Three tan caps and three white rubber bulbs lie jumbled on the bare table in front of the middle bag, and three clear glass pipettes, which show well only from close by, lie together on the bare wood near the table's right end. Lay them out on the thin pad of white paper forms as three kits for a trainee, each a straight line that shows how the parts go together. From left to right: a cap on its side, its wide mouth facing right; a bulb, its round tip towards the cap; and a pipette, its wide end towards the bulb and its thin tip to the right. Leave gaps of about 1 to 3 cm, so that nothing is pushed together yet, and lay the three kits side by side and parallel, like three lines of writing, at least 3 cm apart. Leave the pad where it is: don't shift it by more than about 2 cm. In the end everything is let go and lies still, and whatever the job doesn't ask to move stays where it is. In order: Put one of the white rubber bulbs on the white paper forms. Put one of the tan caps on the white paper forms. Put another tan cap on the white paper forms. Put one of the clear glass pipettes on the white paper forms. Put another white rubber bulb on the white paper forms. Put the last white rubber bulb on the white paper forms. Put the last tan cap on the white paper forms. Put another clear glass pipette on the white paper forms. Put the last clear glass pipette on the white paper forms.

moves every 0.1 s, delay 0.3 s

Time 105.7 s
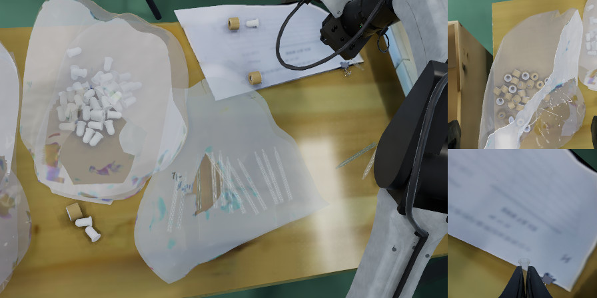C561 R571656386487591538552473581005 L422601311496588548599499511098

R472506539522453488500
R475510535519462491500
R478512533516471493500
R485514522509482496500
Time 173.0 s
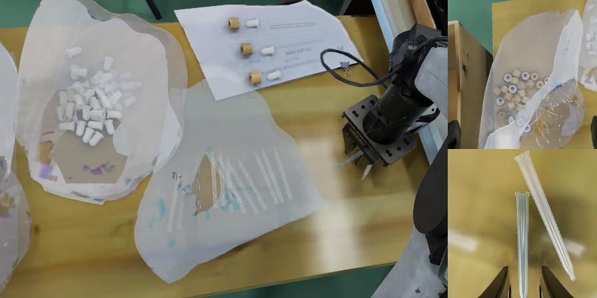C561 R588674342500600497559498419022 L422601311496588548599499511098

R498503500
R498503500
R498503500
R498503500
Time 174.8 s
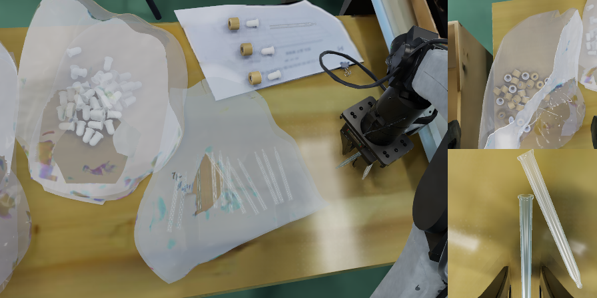C561 R588676342499600497559498419022 L422601311496588548599499511098

R500501500500499500483
R500501500500499500483
R500501500500499500494
hold
hold
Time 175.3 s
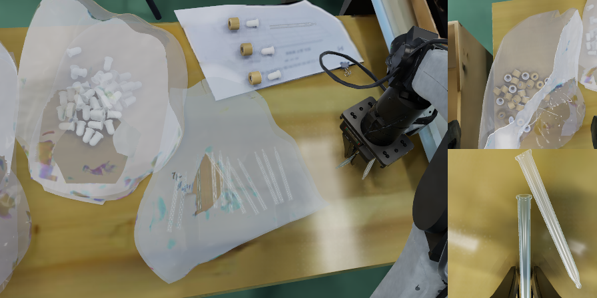C561 R588676342499600497558498419008 L422601311496588548599499511098

hold
R500485502501500500500
R501470503503500499500
R499458504503497500500
R498448506504495500500
R497445511506485500500
R495447512507477500500
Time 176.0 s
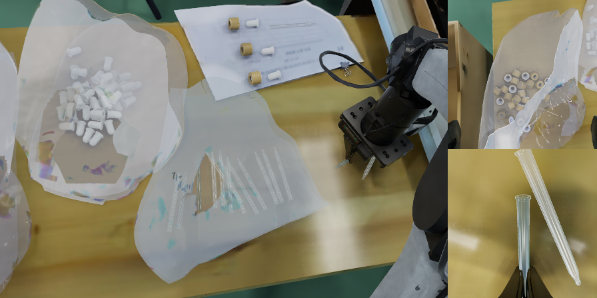C561 R587675342498600496559498419005 L422601311496588548599499511098

R494460514506466500500
R494470516505458500500
R494475521506453499500
R494479525506450498500
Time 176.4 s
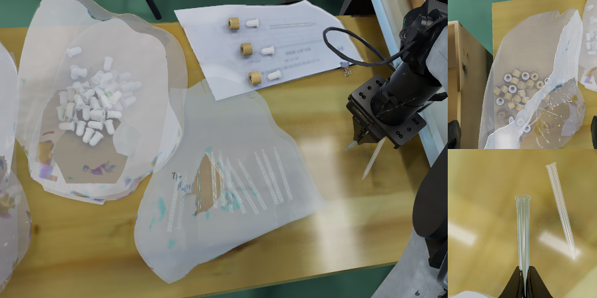C561 R586664346498600500569501427005 L422601311496588548599499511098

R493485527506449497500
R492487528507448497500
R493488531508448495500
R494487535510448494500
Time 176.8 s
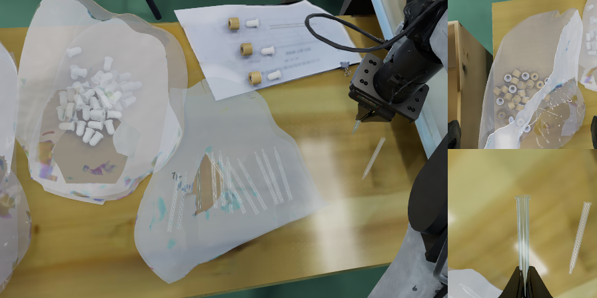C561 R584658352498600505593503463005 L422601311496588548599499511098

R494487536511448493500
R494488536511448493500
R494489535511448492500
R494490536511448492500
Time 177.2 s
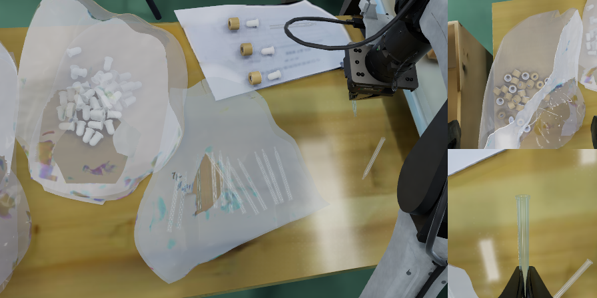C561 R582658361499599510599500512005 L422601311496588548599499511098

R493491536511449491500
R493491536511449490500
R492492535511449489500
R492492534511449489500
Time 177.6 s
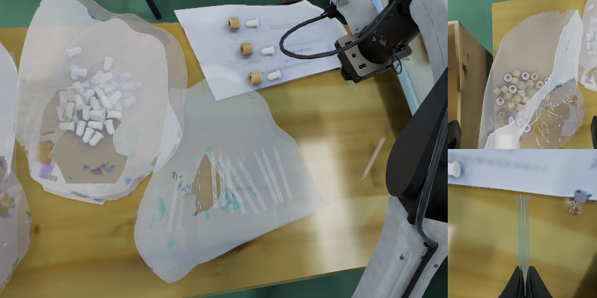C561 R580658371499598518582491557005 L422601311496588548599499511098

R492494534511449488500
R492496534511449487500
R492499533511450487500
R492502532511452487500
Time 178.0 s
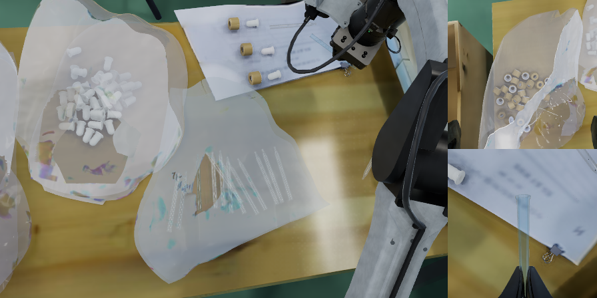C561 R578659380498597525545479587005 L422601311496588548599499511098

R493505529510461489500
R494508527508470492500
R496508523506482495500
R498507519505490497500
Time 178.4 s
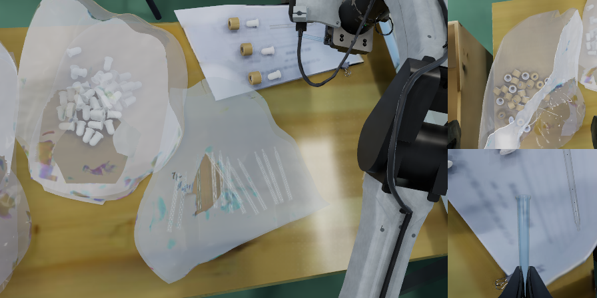C561 R576662389496595531499469595005 L422601311496588548599499511098

R499504508503495498500
R501501503501498498500
R501498502
R501496501
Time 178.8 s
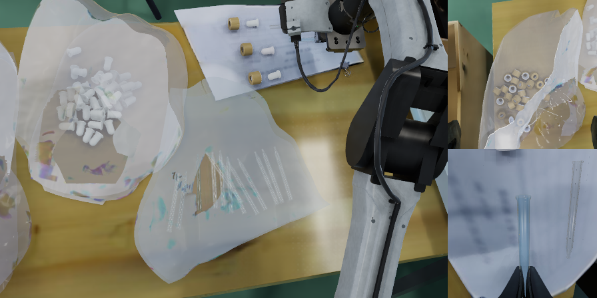C561 R575668394495594533480466592005 L422601311496588548599499511098

R502496501
R502496501
R502496501
R502496501
R502496501
R502496501
R502496501
R501496501
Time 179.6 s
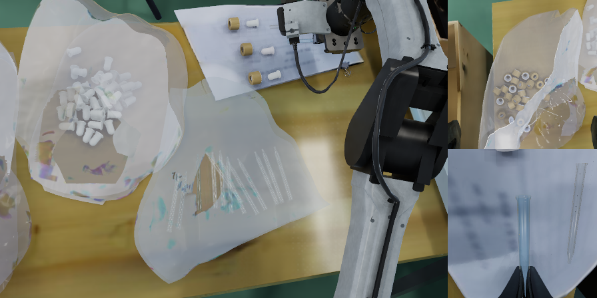C561 R575669395496594533479466592005 L422601311496588548599499511098

R501496501
R501496501
R501496501
R501496501
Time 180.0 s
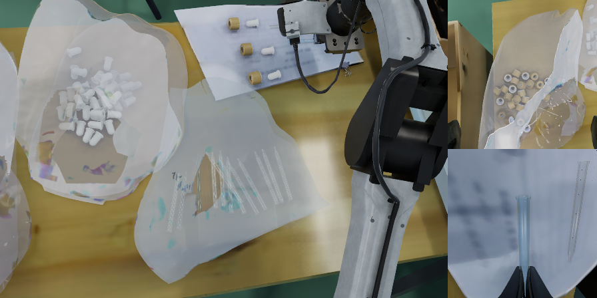C561 R575669395496594533478467592005 L422601311496588548599499511098

R501496501
R500496501
R501496501
R500496501
R500496501
R500496501
R501496501
R500496501
R500496501
R500496501
R500496501
R496497499499500501500
R493499497498499502500
R492501496497499502500
R492509495496499502500
R494513496496500502500
R495516497497500502500
R497517498
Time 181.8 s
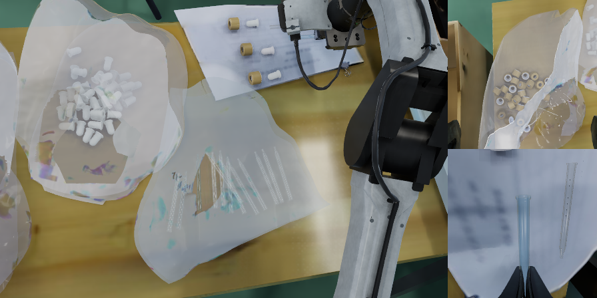C561 R574667395496594534478466591005 L422601311496588548599499511098

R497516499
R497515499
R497514498
R497514497
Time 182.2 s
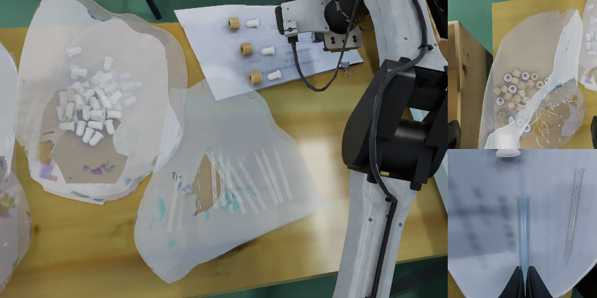C561 R574669395496594533478467592005 L422601311496588548599499511098

R497513497
R496513497
R496512497
R497512497
